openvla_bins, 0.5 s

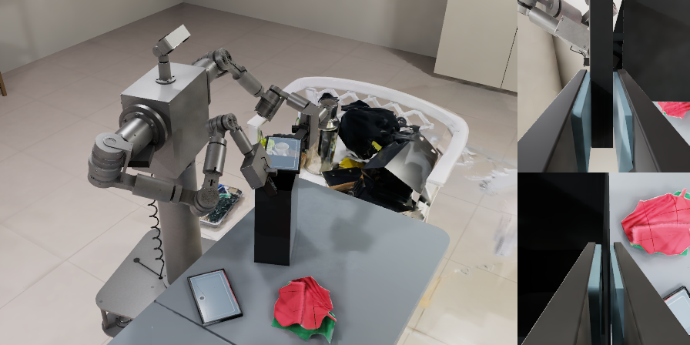R 44 62 1821, 47 79 39, -19 53 -83, 4. L 145 -124 2040, -47 49 -73, -1 83 56, 11. Camera 1406, 0 -83 -56

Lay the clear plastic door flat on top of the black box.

128 128 128 128 128 128 0 120 155 101 127 128 128 0
